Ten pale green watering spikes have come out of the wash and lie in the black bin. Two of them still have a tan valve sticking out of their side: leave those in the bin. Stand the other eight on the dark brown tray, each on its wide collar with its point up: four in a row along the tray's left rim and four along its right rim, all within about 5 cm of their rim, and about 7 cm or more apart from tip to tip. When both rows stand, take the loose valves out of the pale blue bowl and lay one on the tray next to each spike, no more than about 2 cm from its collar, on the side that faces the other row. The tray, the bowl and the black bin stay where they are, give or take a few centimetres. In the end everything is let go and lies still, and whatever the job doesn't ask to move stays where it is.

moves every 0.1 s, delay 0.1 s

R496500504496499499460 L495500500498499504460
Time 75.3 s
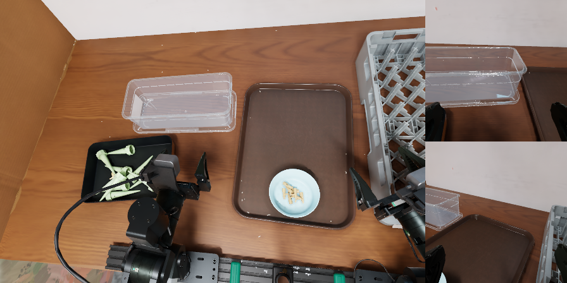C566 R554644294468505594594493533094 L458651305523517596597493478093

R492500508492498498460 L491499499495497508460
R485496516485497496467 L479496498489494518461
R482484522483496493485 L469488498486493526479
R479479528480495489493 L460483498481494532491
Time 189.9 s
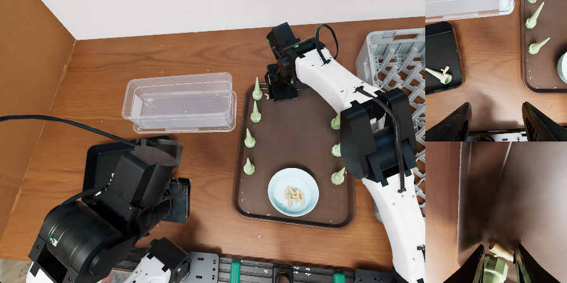C566 R512693363471593521514526405025 L460632282511587549598498481043

R514477491499501500500
R520458479499497498500
R521437471502492498500
R518429458507479495500
R514432446509467493500
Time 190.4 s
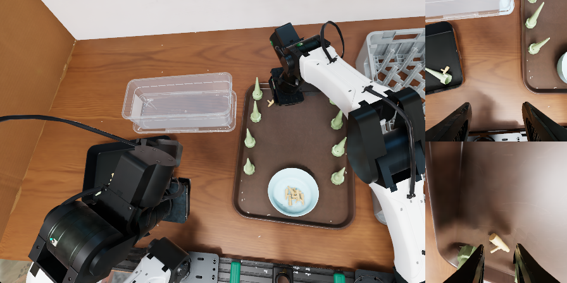C566 R516684353473595516521522405025 L460632282511587549598498481043

R512447432508457490500
R510460427507452488500
R507471422506449488500
R507475423507448488500
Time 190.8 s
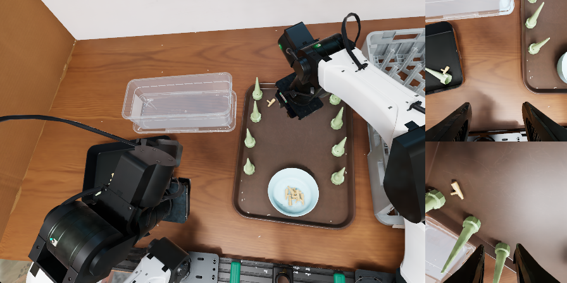C566 R519671330477597507560520423025 L460632282511587549598498481043

R509481422507448489500
R510487422506448490500
R512494423505448491500
R512500425504448491500
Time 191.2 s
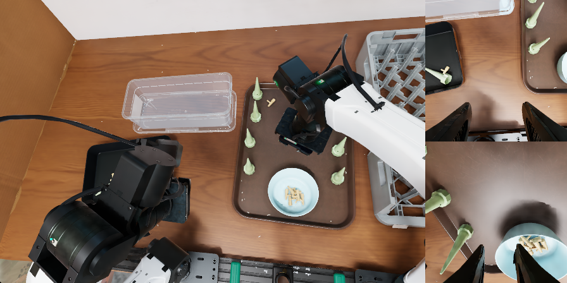C566 R520669304485599499592514463025 L460632282511587549598498481043

R509512448503462494500
R506523470503476496500
R507518488502488498500
R507507492501493498500
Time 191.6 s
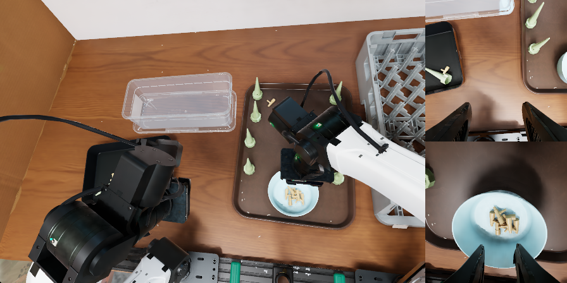C566 R521675290491599496599509493025 L460632282511587549598498481043

R505499497502496499500
R504498498502497500500
R504498497502497500500
R504498497501497500500
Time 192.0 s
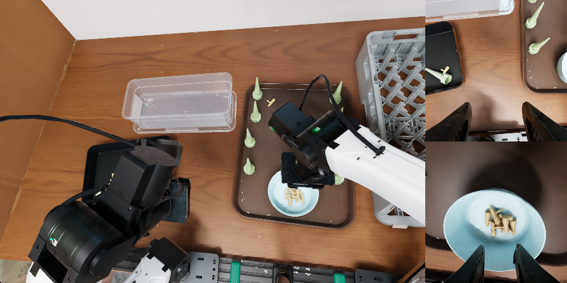C566 R521675290491600496599508494025 L460632282511587549598498481043

R503497498
R502496500
R502497499
hold
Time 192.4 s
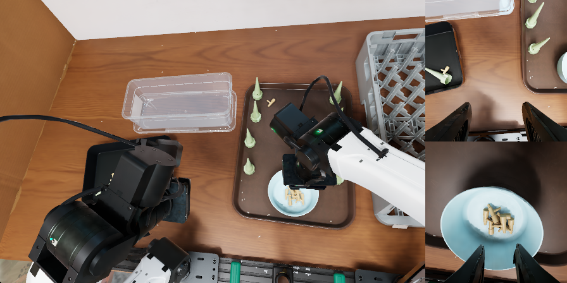C566 R522675289491600497600509497025 L460632282511587549598498481043

hold
hold
hold
R493506494495501494493
R485512488490502489493
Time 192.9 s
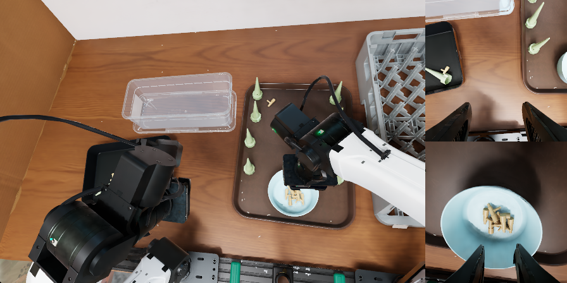C566 R522675288492600496600508498022 L460632282511587549598498481043

R476522485487503485500
R473529487487505483500
R482534490492506487500
R490536495498506493500
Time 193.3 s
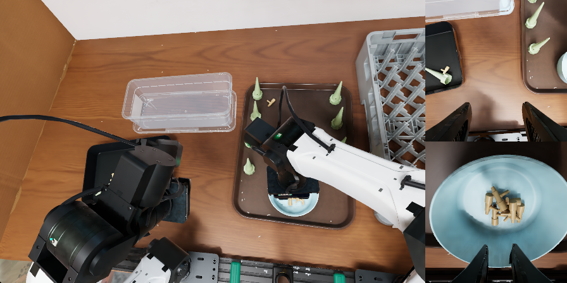C566 R516683281510598480599490500019 L460632282511587549598498481043

R497524499500505497500
R502515497499504497500
R501510498498503497500
R500508498499503498500
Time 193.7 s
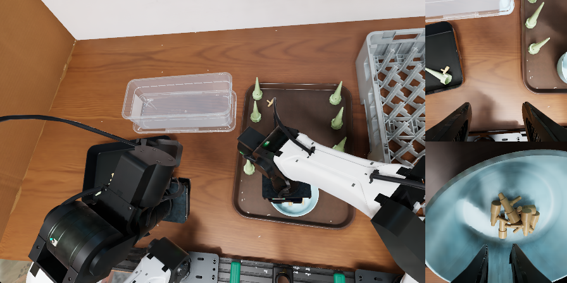C566 R515687282509598482599490497019 L460632282511587549598498481043

R500508498499503498500
R500508498499502497500
R500507498498502498500
R500504499
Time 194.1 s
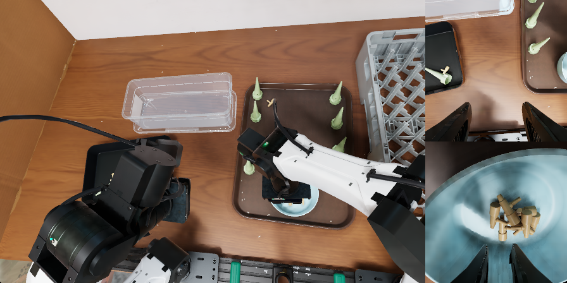C566 R516689281511597480599488495019 L460632282511587549598498481043

R500507499
R500512499
R501514497
R503514495
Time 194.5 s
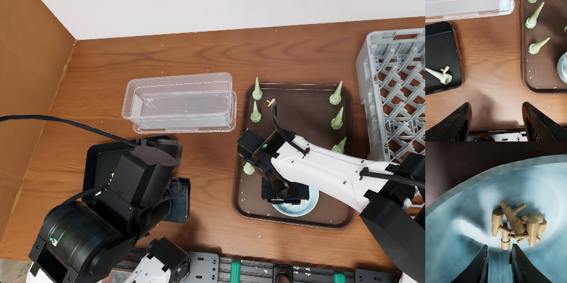C566 R515692281511598481599488494019 L460632282511587549598498481043

R502508496
R501504497
R501504497
R501504497
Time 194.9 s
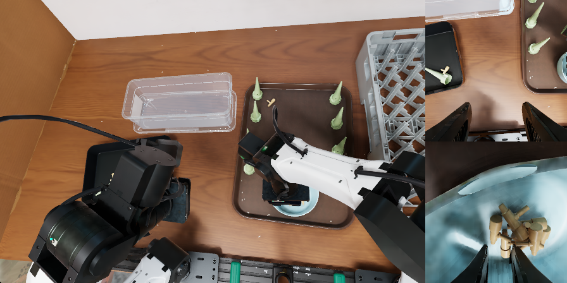C566 R515693281511598481599488494019 L460632282511587549598498481043

R501503497499499499487
R501504497499499499487
R499504497
R497504497
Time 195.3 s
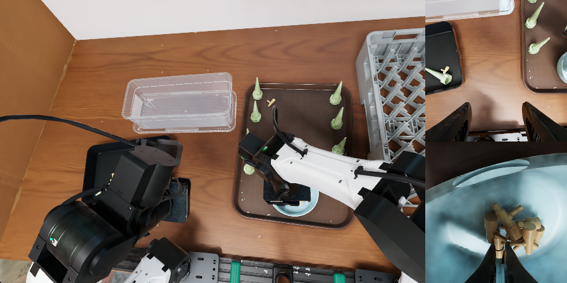C566 R517693281513597481599486494006 L460632282511587549598498481043

R497504497
R497503497
R498503497
R497504497
R497504497
R498504497
R497503497
R497503497
R497503497
R497504497
R493493503501500503500
R489481508503500505500
R489460512501500503500
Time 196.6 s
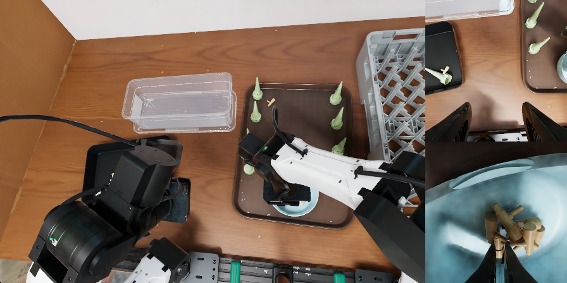C566 R516693281512597481599486494006 L460632282511587549598498481043

R488439515499500502500
R487439541505493512500
R488449563512486522500
R495463578516479525500
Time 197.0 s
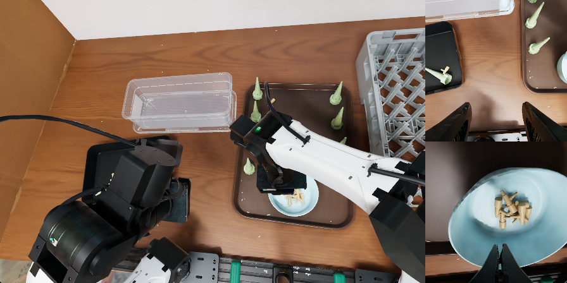C566 R514678291508598483600491496002 L460632282511587549598498481043

R496469582519474524500
R495483582522470521500
R495499580523469518500
R496519573523469512500
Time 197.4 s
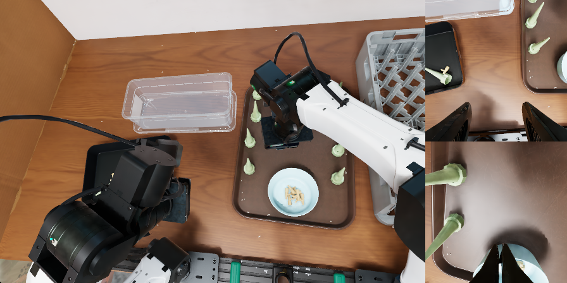C566 R512673321485598509598513518002 L460632282511587549598498481043

R496529567523470508500
R493534544515477504500
R493540522504485500500
R495528506499490500500
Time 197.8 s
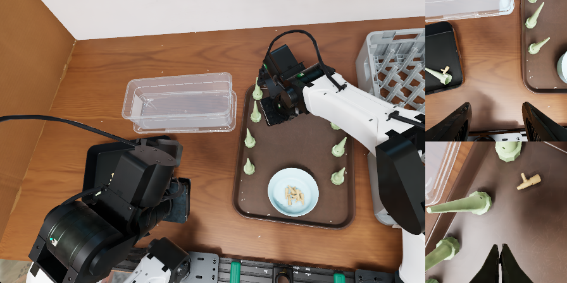C566 R510685340476594525591513540002 L460632282511587549598498481043

R496511503500494501500
R496494504502495503500
R497491504502496503500
R497491503501497503500
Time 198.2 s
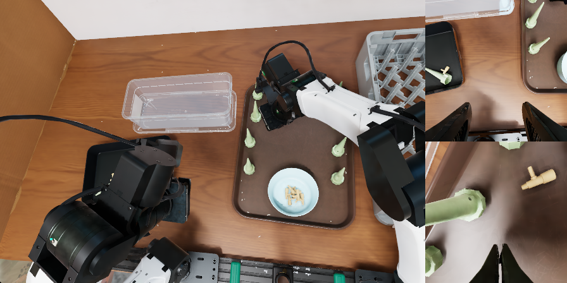C566 R510690340477595522590512542002 L460632282511587549598498481043

R497491503501497503500
R497492503501498503500
R499492504
R500492505
